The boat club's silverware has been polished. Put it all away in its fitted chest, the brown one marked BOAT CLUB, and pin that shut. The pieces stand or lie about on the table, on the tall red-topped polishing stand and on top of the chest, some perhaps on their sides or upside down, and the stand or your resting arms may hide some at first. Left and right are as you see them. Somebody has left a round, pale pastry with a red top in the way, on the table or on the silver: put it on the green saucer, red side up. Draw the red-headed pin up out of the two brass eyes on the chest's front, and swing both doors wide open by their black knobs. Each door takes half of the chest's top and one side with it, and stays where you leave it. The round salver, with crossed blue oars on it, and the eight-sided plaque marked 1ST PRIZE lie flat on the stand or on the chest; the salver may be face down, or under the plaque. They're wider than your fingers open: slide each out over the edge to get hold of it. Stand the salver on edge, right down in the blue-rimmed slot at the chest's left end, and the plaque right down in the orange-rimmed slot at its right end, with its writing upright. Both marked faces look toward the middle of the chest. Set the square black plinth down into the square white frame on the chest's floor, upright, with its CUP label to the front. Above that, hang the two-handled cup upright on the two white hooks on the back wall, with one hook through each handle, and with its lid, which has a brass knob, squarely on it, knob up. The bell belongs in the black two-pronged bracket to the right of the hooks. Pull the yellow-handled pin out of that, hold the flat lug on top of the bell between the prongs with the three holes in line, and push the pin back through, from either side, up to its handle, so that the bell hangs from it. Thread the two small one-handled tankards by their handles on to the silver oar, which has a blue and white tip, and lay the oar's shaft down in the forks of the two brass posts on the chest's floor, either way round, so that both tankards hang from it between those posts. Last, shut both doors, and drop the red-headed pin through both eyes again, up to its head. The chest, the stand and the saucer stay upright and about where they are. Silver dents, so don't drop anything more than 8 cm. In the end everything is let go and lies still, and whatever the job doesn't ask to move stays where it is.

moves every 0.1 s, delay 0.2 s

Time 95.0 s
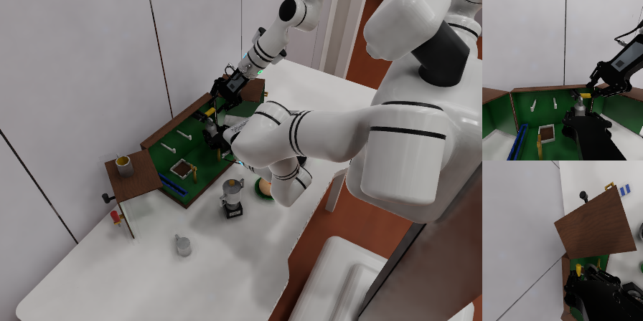C549 R479668445441581501569551449026e553555456 L476682437439526575577499564031e510611365

L498500499
L498499499
hold
hold
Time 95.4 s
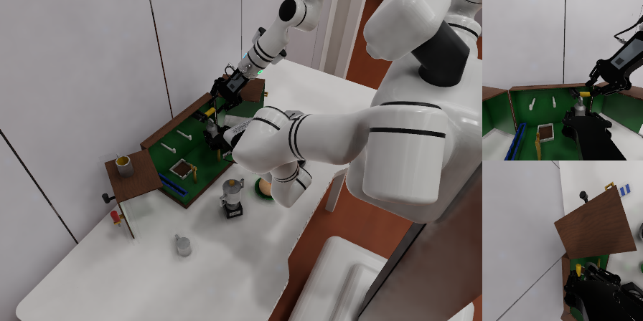C549 R479668445441581501569551449026e553556456 L476682437439526575577499563031e510612364

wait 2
R495507501 L498500502499499501490
R491514502 L497501503499498502490
R495513501 L499502503
R497511499 L502503501
R494510500 L501502500e496503493
R496508499 Le495504491
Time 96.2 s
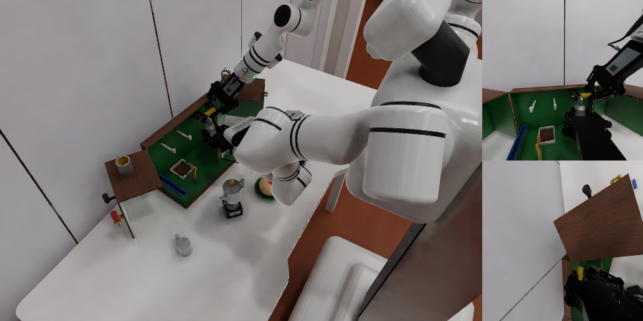C549 R476672446441581501569551449026e551560455 L475682438437525574576501565031e511613363

R500505499500500499482
R501502500500500499482
R499499500500499500490
R499499499500499500495
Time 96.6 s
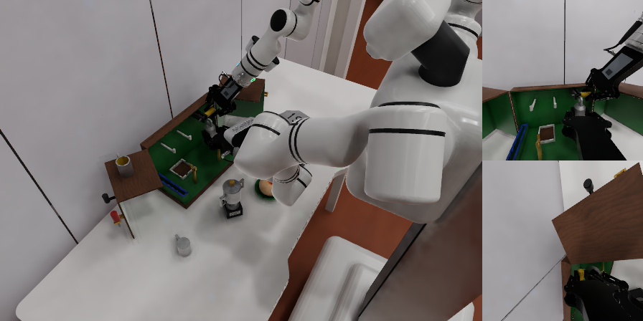C549 R475675446442581501570550449014e550562454 L475683437437525573576501565031e510614362

R500500499500500500495
R500500499499500500495
R502499502500500500504
R504499505
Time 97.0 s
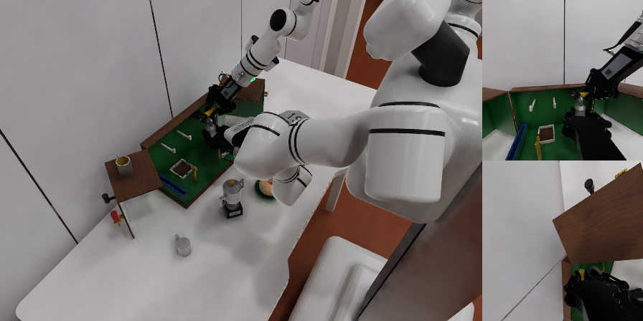C549 R475675446442581501570550449013e550561454 L475683438437525574576501565031e510614362

R505500506500500500490
R505501507
R505501507500500500504
R505500508 Le496503492
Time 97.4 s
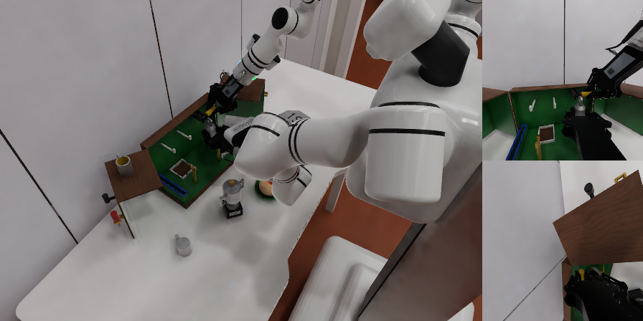C549 R476674447442581500570550449013e552561456 L475683438437525574576501565031e510614361

R505500506 Le495504491
R502500503500500500490 L499501498
hold
R501501501500500500504
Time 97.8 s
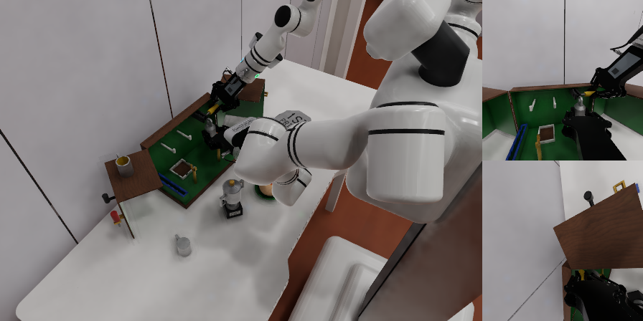C549 R477674449442581500570550449013e553561458 L475683437437526573576501565031e509615360

hold
R501500502500500500490
hold
R500500501500500500504
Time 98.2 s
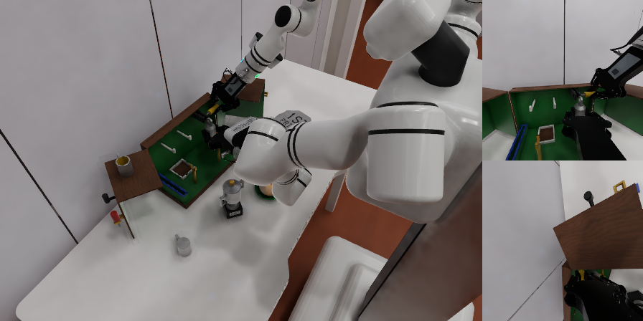C549 R478674449441581500570550449013e553562458 L475682437437525574576501565031e509615359

hold
hold
R500500500500500500490 L499500501499500499490
L498500503
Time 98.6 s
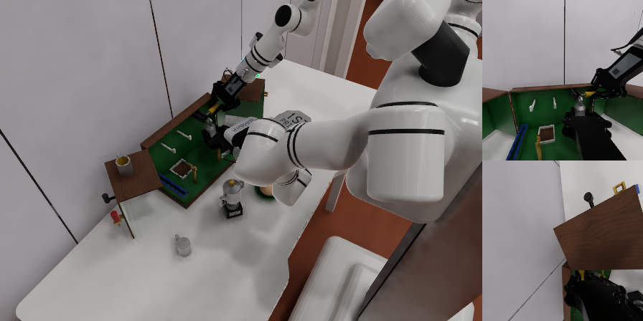C549 R478674449442581500570550449013e553562459 L475682437437525574576501565031e509615359

R500500500500500500504 L495499504
L494499504
L495499503
R500500500500500500490 L500500500
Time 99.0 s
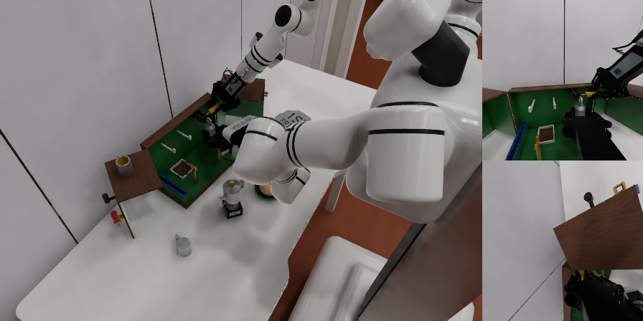C549 R478674449442581500570550449013e553562459 L475683438438527573576500565031e508614360

L500500500500500500490
R500500500500500500504
hold
hold
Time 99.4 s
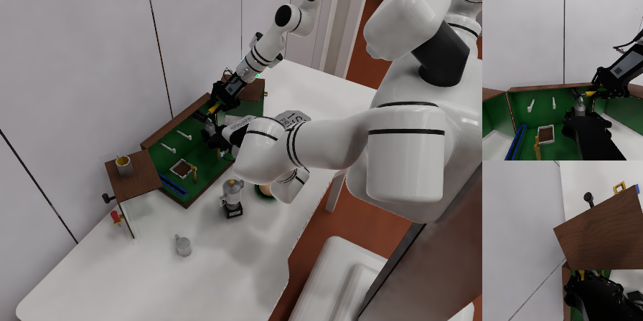C549 R478674449441581500570550449013e553562459 L474683439438527573576501564031e508614360

R500500500500500500490
R501500501 L500498499499500499490
R502500503500500500504 L500497498498501498490
R502500502 L498496499
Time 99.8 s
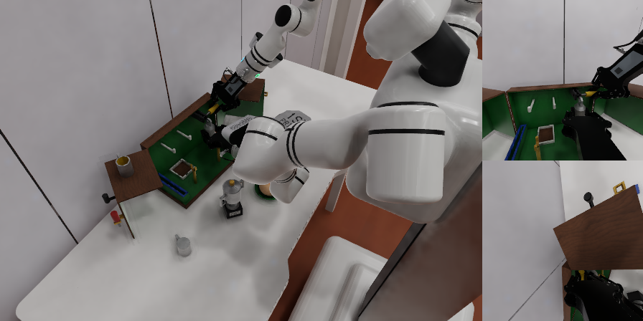C549 R478674449441581500570550449013e553562459 L475684438438529573577500564031e508614360

R501500501500501500490 L497497499
hold
R499500500500500500504
hold
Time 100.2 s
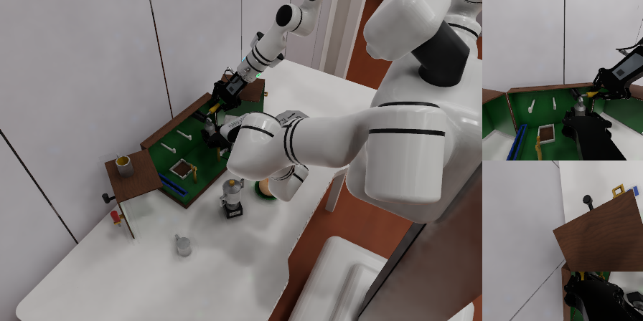C549 R478674450442581500570550449013e554562459 L475683438439530574577500564031e506612360

hold
R500500499500500500490
hold
R500500500500500500504
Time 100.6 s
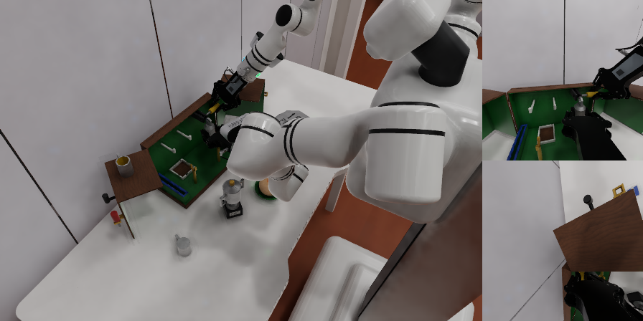C549 R478674450442581500570550449013e554562459 L474683438439530573577500564031e506612360

L499500500499500499490
L499500500497500498490
R500500500500500500490 L498500501
L497500502
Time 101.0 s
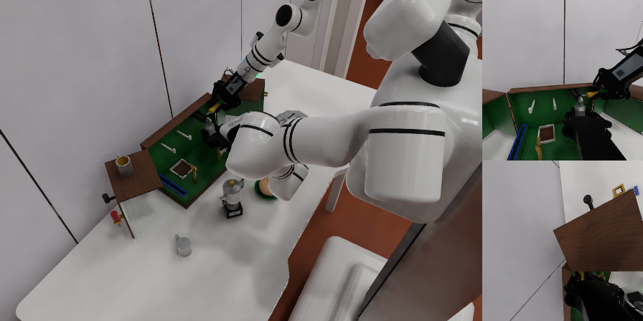C549 R478674450442581500570550449013e554562459 L474682438439532573577501564031e506611360

R500500500500500500504 L498501502
L497500502
L497500503e497502495
R500500500500500500490 L496500504e497502494
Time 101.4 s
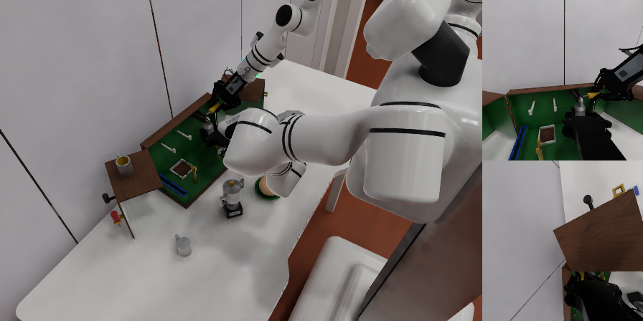C549 R478674450442581500570550449013e554562459 L473682439439532573577501564031e505610360

L496502503
R500500500500500500504 L496502503
L496501504
L496501504
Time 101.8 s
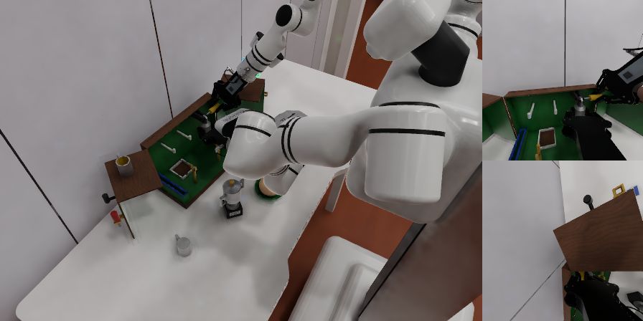C549 R478674450442581500570550449013e554562459 L471682440439532573577501564031e504610359

R500500500500500500490 L498501502
hold
R500500500500500500504
hold
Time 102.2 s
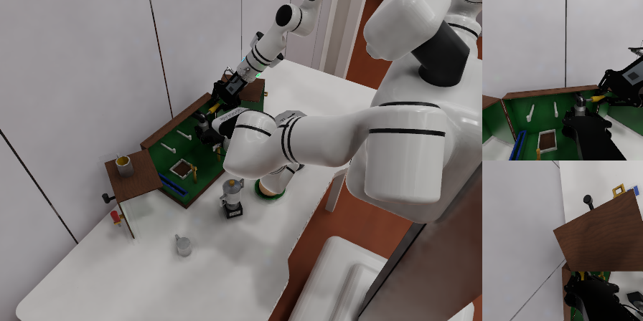C549 R478674450442581500570550449013e554562459 L470682441439532573577501564031e504610359

R500500499 L501502501
R499500499500500500490 L502502501
R499500498500500500504 L502501500
R498500498
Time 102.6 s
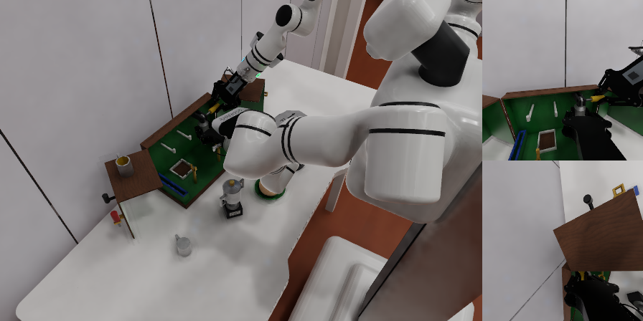C549 R478674450442581500570550449013e553562459 L470683441439532573577501564031e504610359

R497500497500500500490
R496500495
R497500495499500500504
R497500494
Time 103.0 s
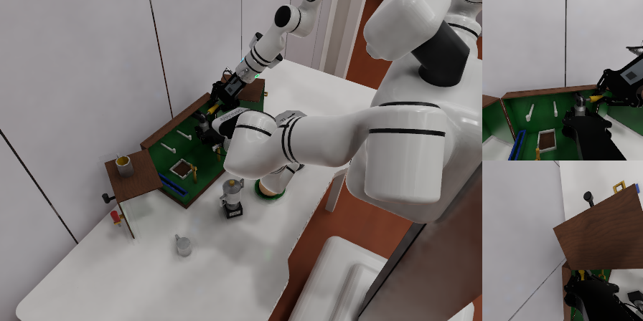C549 R477674449442581501569550449013e553562458 L470683441439532573577501564031e504610359

R495500493 Le498503495
R495500493499499501490 Le498503494
R495499492
R496500494500499500504
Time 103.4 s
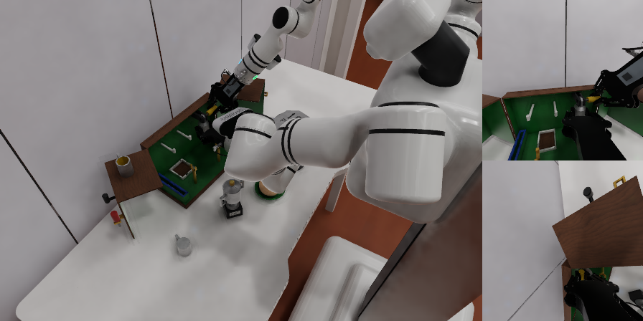C549 R476675447441581500569550448013e552562456 L470682441439532572577501564031e504611358

R496500494
R500500500
R500500500500500500500 L500500500
R500500499500500500490
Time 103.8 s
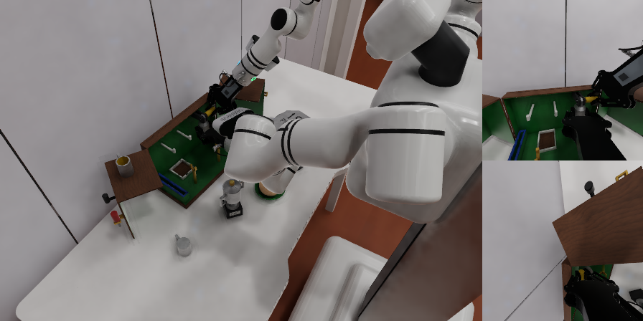C549 R475675447441581500570550449014e551562455 L470683441439532573577501564031e504611358

hold
R499500499500500500504
hold
R500500499500500500490
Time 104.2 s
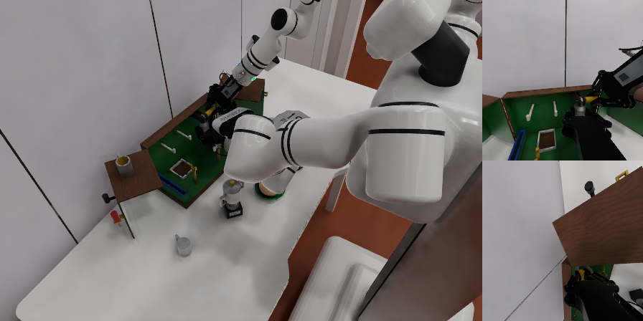C549 R475675447441581500569550449014e551562455 L470683441439532573577501564031e504611358

hold
R500500499500500500504
R500499499
R500499499499500500490
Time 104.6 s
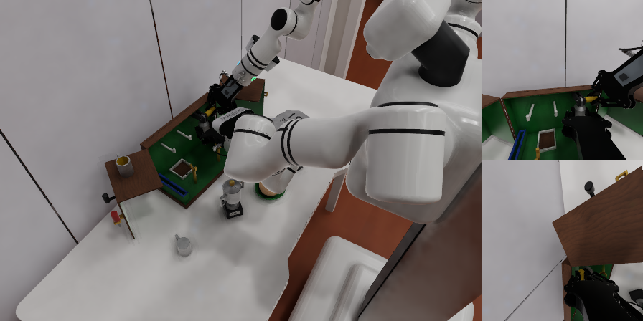C549 R475675447441581500569550449014e551562455 L470683441439532573577501564031e504611358

R500498498
R500498498499499500504
R500498497
R499499496499499500490
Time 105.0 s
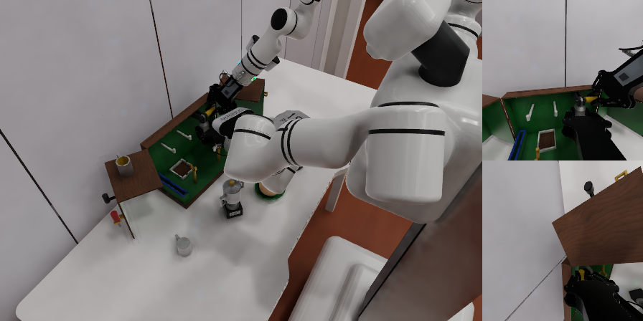C549 R475675447442581500569550448014e551562455 L470683441439532573577501564031e504611358

R498499496
R498499495500500500504
R498499495
R498499496500499500490
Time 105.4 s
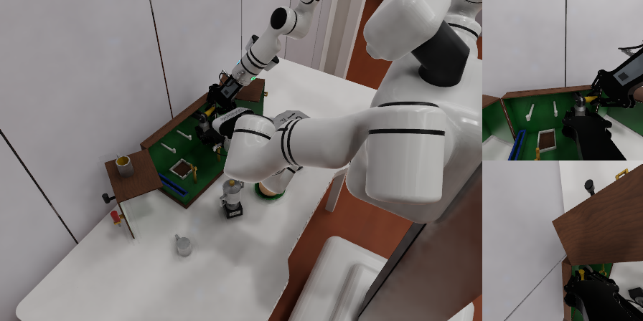C549 R475675446442581500569550448014e551562455 L470683441439532573577501564031e504611358

R499500497
R499500497499499501504
R499499497
R500500500500500500490
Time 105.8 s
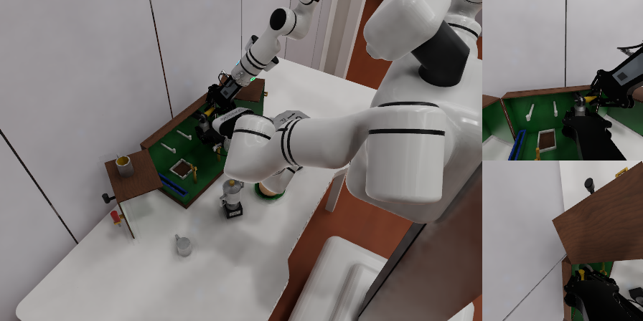C549 R475675446441581500569550449014e551562454 L470683441439533573577501564031e504611358

hold
R500500499500500500504
hold
R500500500500500500490
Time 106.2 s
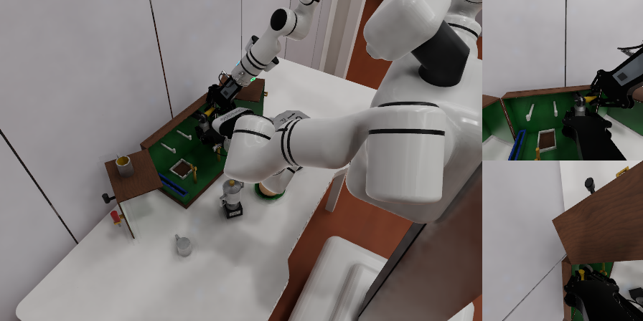C549 R475675446441581500569550449014e551562455 L470683441439533573577501564031e504611358

R500500500500500500514 L500500500500500500514
R500500499500500500512 L500500500500500500510
R500500500500500500509 L499500500500499500506
hold
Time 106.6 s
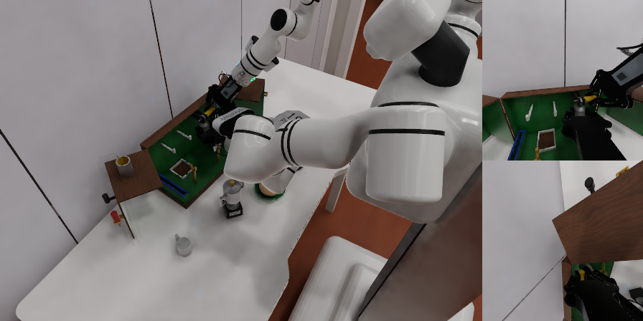C549 R475675445441581499569550449024e551562455 L471683441440533573577501563040e504611358

hold
L498499499
L499499499
R509488501 L508494489
R518476501 L517490478
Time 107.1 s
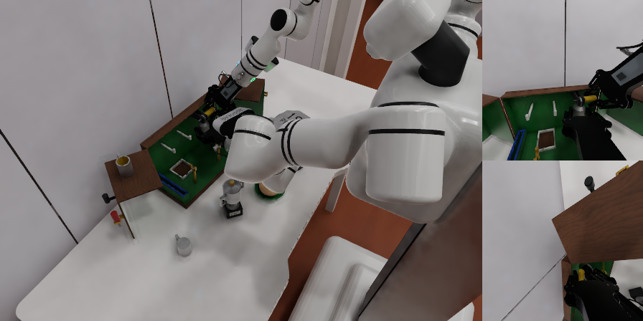C549 R475675445441581499569550449024e552561456 L470683441439533572577501564040e504611357

R509480502 L509493484
R502492499504495502508 L505496480495501497490
R504500492507488502508 L510496471490503493490
R505502493505490501500 L502494476492501495494
